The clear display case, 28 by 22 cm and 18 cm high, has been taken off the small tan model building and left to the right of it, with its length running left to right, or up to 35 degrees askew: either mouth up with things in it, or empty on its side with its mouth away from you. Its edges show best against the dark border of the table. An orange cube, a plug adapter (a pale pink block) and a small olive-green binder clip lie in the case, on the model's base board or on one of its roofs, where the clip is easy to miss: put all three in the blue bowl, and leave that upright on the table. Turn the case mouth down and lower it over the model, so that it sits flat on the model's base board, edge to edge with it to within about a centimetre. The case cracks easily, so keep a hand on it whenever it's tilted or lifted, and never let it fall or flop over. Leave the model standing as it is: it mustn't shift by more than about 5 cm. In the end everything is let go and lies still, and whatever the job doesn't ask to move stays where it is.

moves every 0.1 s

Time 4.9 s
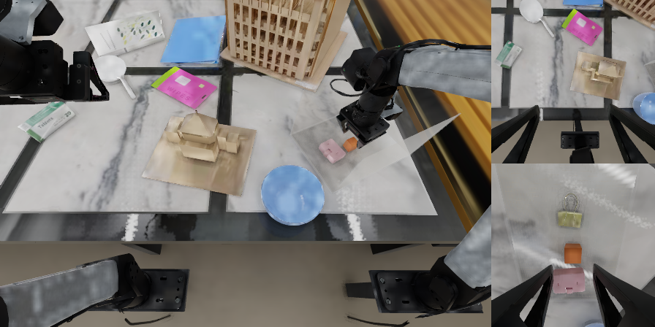C559 R574627345516598509546501411058 L428566319499589546600499504098

R508519503
R506516501499502499500
R504512501
R503510501
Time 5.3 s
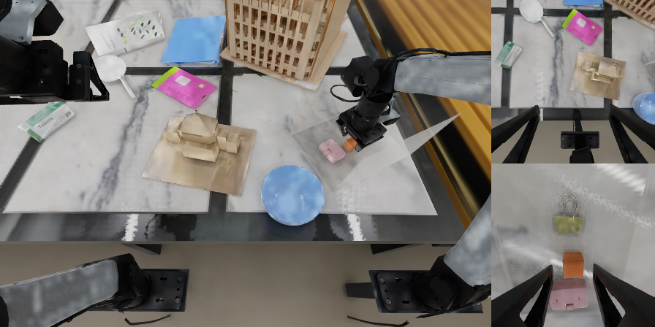C559 R575632346516598508544500410058 L428566319499589546600499504098

R503510500
R503509500
R502509500
R502509500
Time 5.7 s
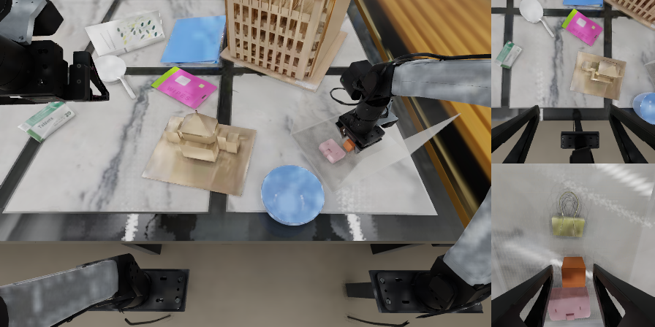C559 R576635346516598508544500410058 L428566319499589546600499504098

R502508500
R502505499
R501502500
hold
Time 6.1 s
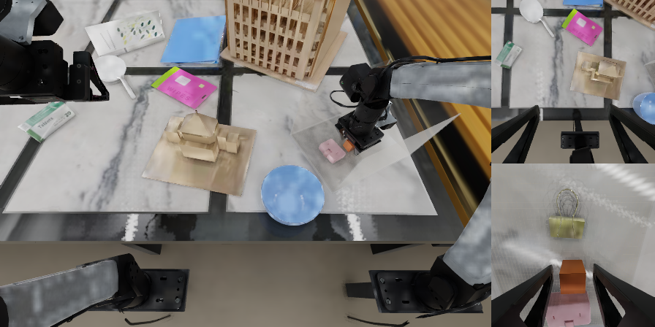C559 R577636346517598508544500410058 L428566319499589546600499504098

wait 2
R500500500500500500494
R500500500500500500494
R500500500500500500489
R500500500500500500489
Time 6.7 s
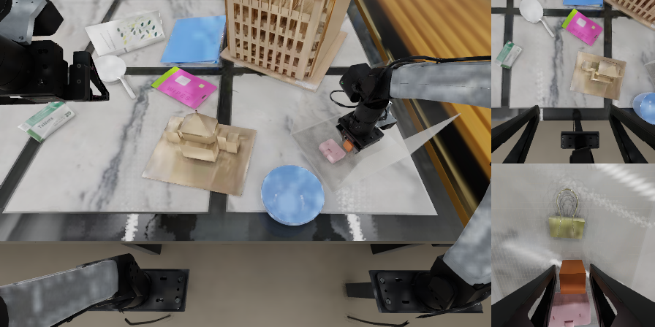C559 R577636346517598508544499410046 L428566319499589546600499504098

R500500500500500500489
R500500500500500500489
R500500500500500500489
R500500500500500500489
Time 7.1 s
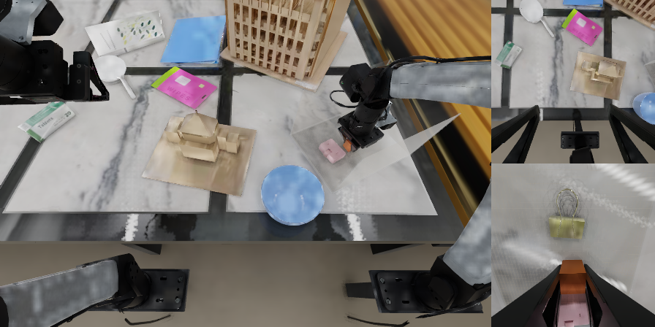C559 R577636346517598508544499410030 L428566319499589546600499504098

R500500500500500500489
R500500500500500500489
R500500500500500500489
R500500500500500500489
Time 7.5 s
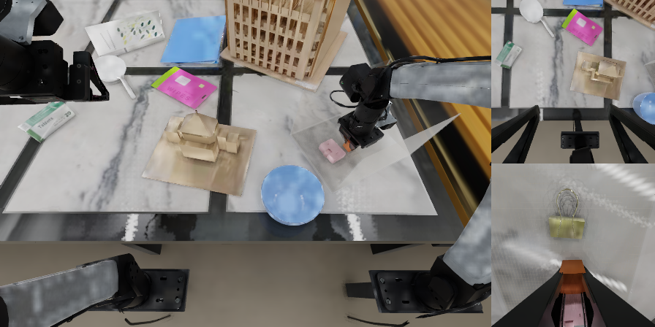C559 R577636346517598508544499410021 L428566319499589546600499504098

R500500500500500500494
R500500500500500500494
R497478499503500501494
R493455497506500502504
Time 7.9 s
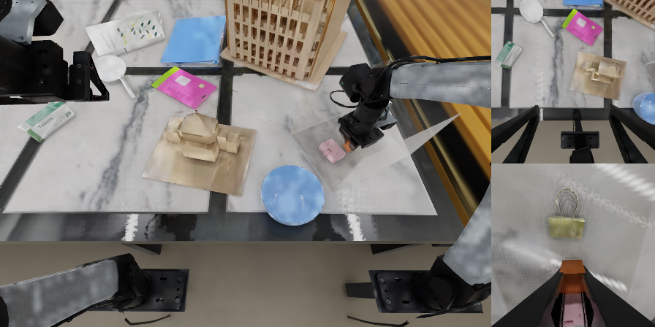C559 R577636346517598508544499410021 L428566319499589546600499504098

R489434498510500503500
R486416503515501504500
R481410507518501505500
R480412506518501505500
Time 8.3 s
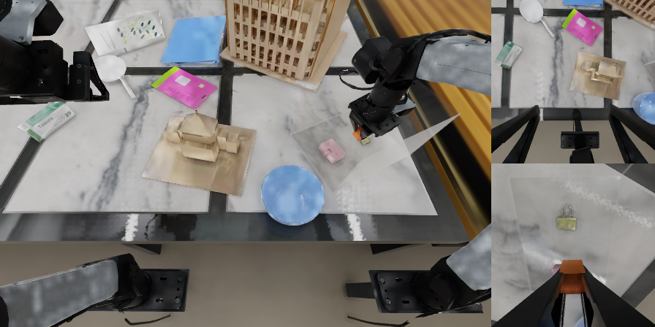C559 R575616343515598514545506411021 L428566319499589546600499504098

R482415503517501505500
R483415501516501505500
R480418494514499506500
R476420489514497507500
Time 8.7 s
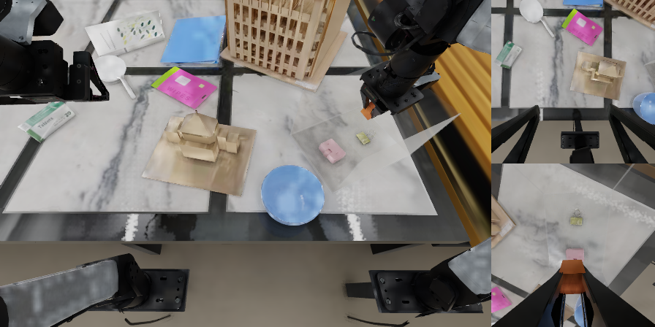C559 R570594342513596523546515412021 L428566319499589546600499504098

R471439479509493506500
R468455472506490506500
R467469467503488505500
R477475476503492505500
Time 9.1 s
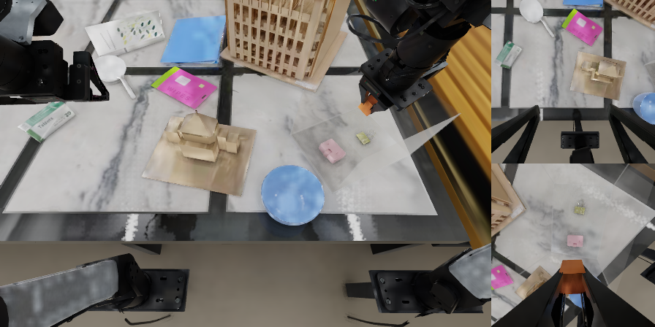C559 R562585335509596526554517418021 L428566319499589546600499504098

R476478474502490506500
R474480469501488506500
R469482463500485506500
R469485459498483505500
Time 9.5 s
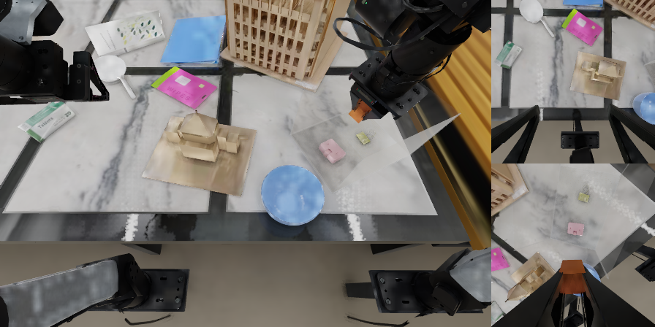C559 R553582327503596526564518426021 L428566319499589546600499504098

R470489458496482504500
R473491461496483503500
R473496461496483503500
R474500459496483503500
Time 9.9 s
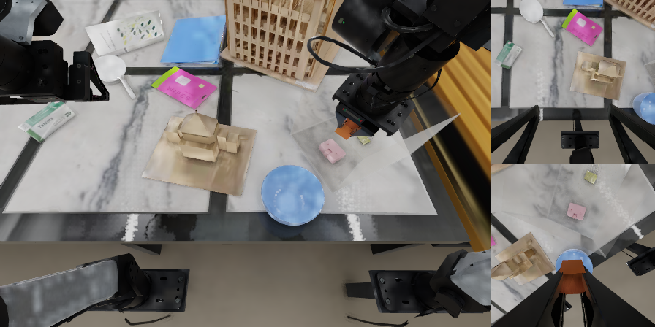C559 R545582318500598522575514436021 L428566319499589546600499504098

R476501461496484504500
R478507464496485504500
R479513467496485504500
R478519467495485504500
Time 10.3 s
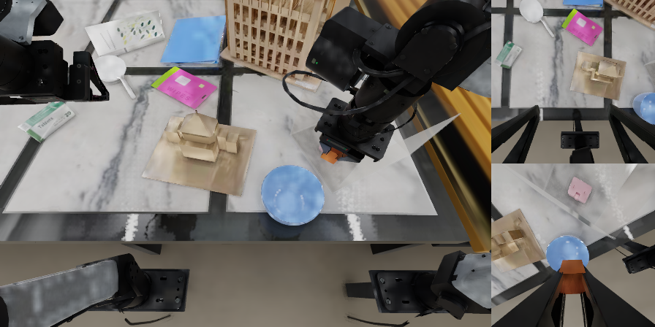C559 R537589307498599515586510449021 L428566319499589546600499504098

R482523470495487503500
R485526474495489504500
R487528476496490504500
R491515481497492504500
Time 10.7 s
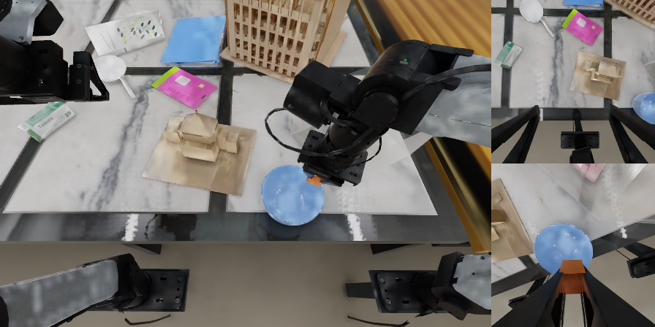C559 R533602301497599510591507458021 L428566319499589546600499504098

R490514482497493504500
R486519485497493504500
R485527483496492503500
R484532489496494502500
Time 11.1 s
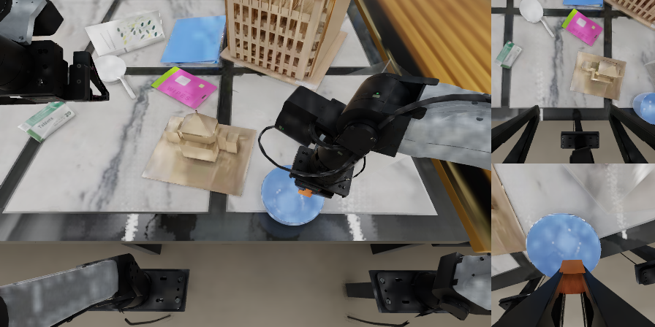C559 R529610299494599509593508463021 L428566319499589546600499504098

R484536495496496500500
R487529497496497500500
R490526495496497500500
R492521495497498501500
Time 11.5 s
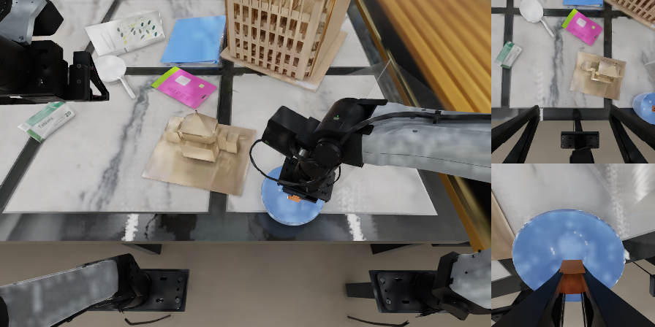C559 R526621300496600507593507465021 L428566319499589546600499504098

R493521494497498501500
R495516493497499501500
R496513494
R497510495
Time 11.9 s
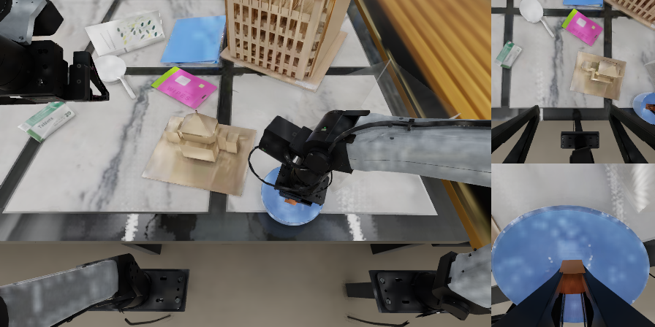C559 R525627301496600507593506465021 L428566319499589546600499504098

R497509495
R498508495
R498508496
R498508496498500501500
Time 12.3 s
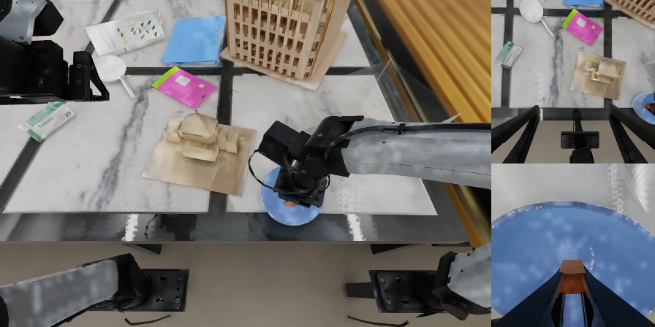C559 R525630301496600506593506465021 L428566319499589546600499504098

R498508496
R498505496
R498503496
R498500496
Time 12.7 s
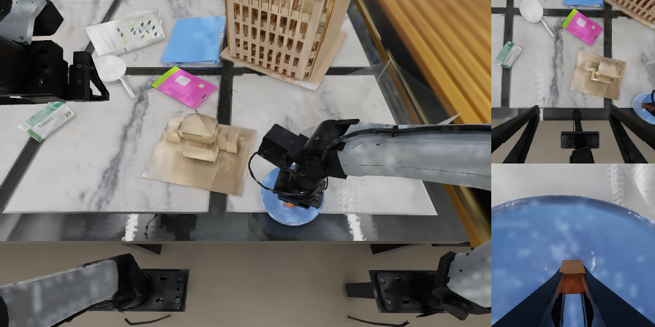C559 R525632301496600506593506465021 L428566319499589546600499504098

R497500496
R497500496
R497499496
R497499496
R497499496
R497499496
R497499496
R498499497
R498499498
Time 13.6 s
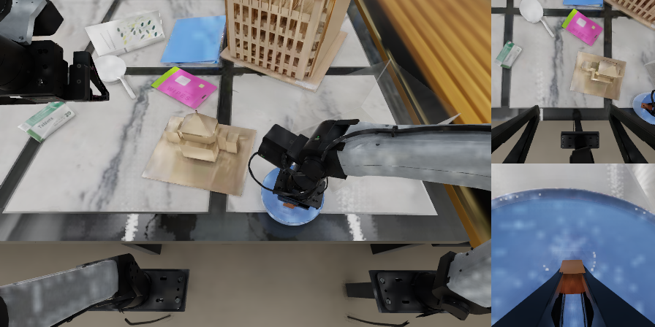C559 R525632300496600505593506465021 L428566319499589546600499504098

R499499498
hold
hold
R499499499500501501520
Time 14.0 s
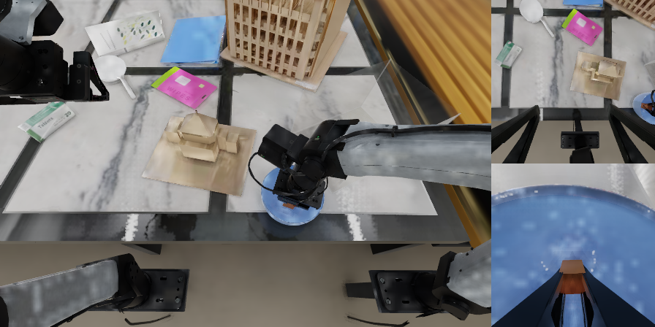C559 R525632300495600505593506465025 L428566319499589546600499504098

R499499499500501501520
R498476501503500506511
R496453502507500511500
R495432505510498514500
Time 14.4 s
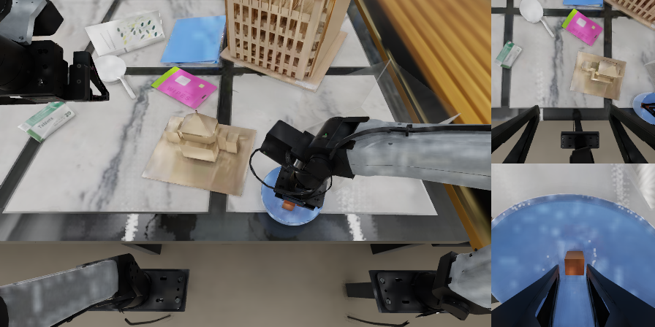C559 R525626300491599508593512465040 L428566319499589546600499504098

R495421507511496515500
R491422517509489511500
R488422527507483508500
R487424532507478505500
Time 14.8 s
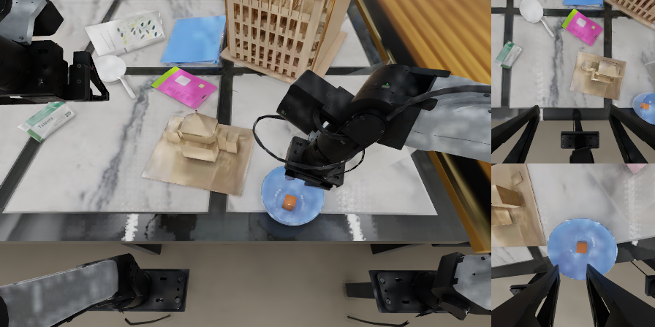C559 R524602305481597513594521475040 L428566319499589546600499504098

R486429532507474504500
R489437532507472502500
R492439535508471503500
R500450537509474504500
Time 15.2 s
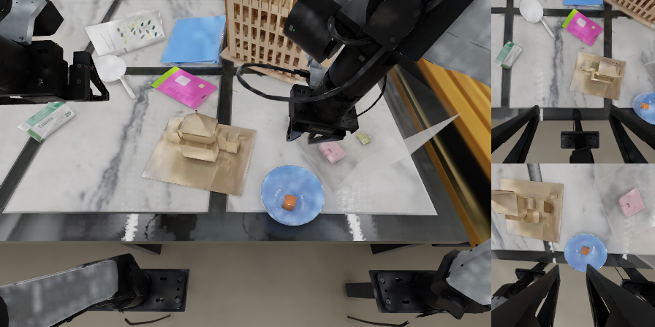C559 R522582315478597513597523499040 L428566319499589546600499504098

R507462536510478504500
R513471534509480503500
R508481521506485502500
R511487522506487502500
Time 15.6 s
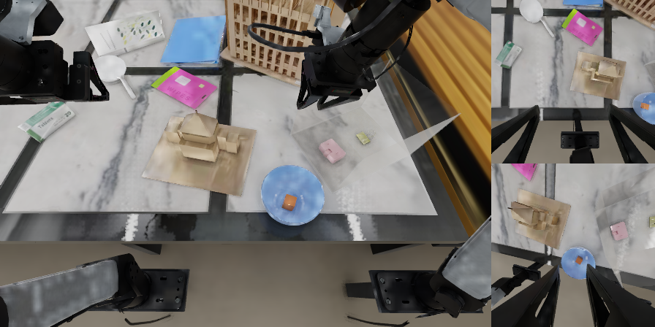C559 R527575326474595516596524515040 L428566319499589546600499504098

R517491525505489501500
R523491531506489501500
R517493523505492501500
R518498518504490500500
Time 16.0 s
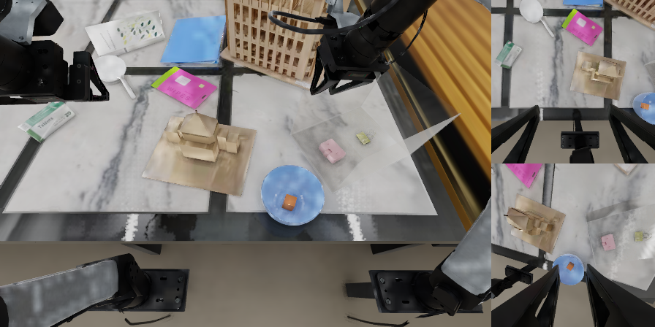C559 R534574335473595518595522522040 L428566319499589546600499504098

R522502518504488500500
R527506522504487499500
R521506516503490499500
R519512508503488500500
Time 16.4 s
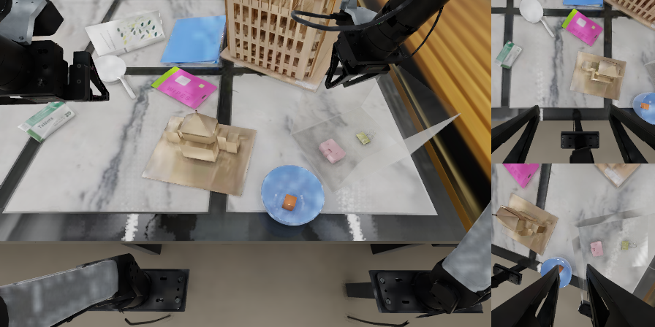C559 R543577341473595519593520530040 L428566319499589546600499504098

R521520504504487500500
R528521499505486500500
R523503497506489501500
R520500494507489502500
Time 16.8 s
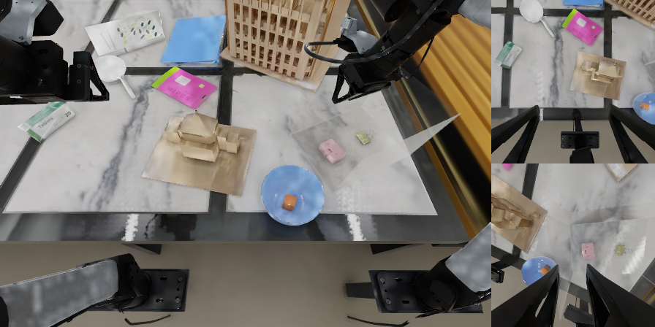C559 R551588343474595517590518539040 L428566319499589546600499504098

R519507495508489502500
R522517492507488502500
R517509493506491501500
R509512493505492501500
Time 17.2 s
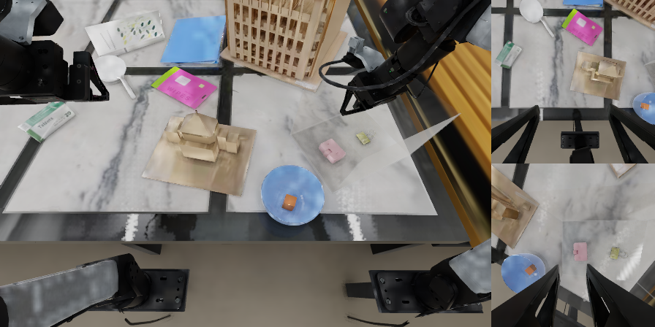C559 R558595342473595518587516546040 L428566319499589546600499504098

R504517496506494502500
R504523495504495502500
R503527494502496502500
R501527496502498502500
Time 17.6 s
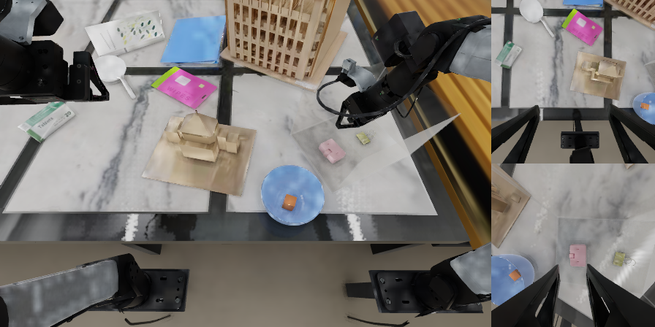C559 R559608342472594519585515551040 L428566319499589546600499504098

R500524496502498502500
R499512497502499502500
R499510498502499502500
R498509500502499503500
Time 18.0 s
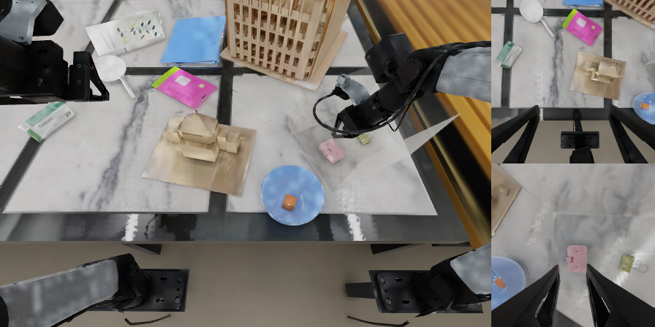C559 R559616341472594520585514551040 L428566319499589546600499504098

R499511498
R499509499
R499508499
R498508499
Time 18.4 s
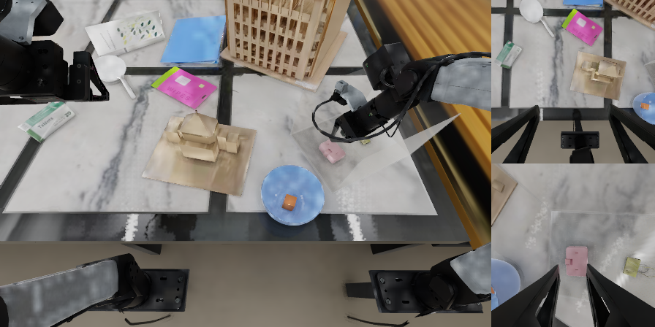C559 R559620341471593521584514552040 L428566319499589546600499504098

R498508499
R499509499
R499509499
R498509499
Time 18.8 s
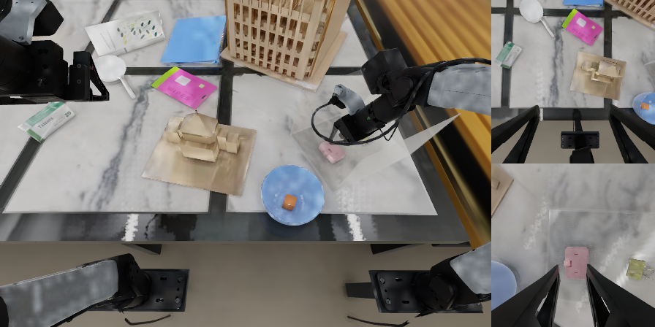C559 R559623341471593522584514552040 L428566319499589546600499504098

R499505499
R499503499
R498501500
hold
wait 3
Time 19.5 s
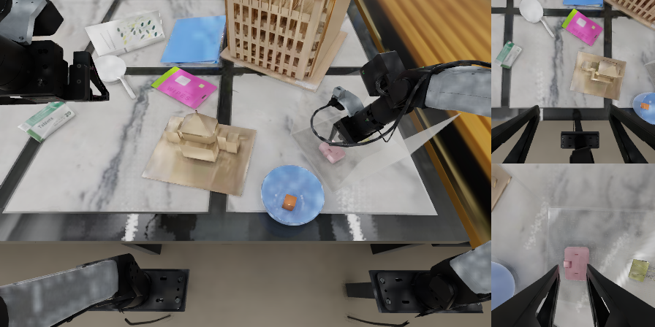C559 R559624340471593521584515552040 L428566319499589546600499504098

hold
hold
hold
hold
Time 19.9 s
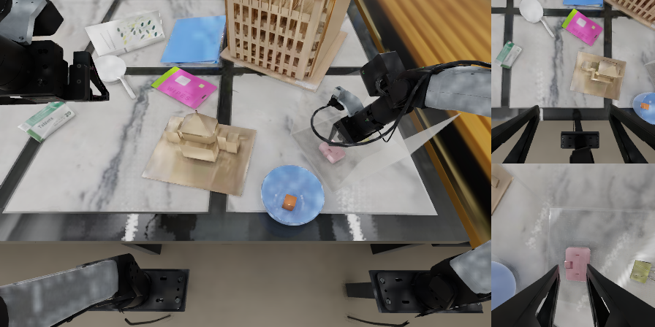C559 R559624340469593521584516552040 L428566319499589546600499504098

R500508501501501500537
R501516502501503500537
R502521498499504499517
R502516496497503499500
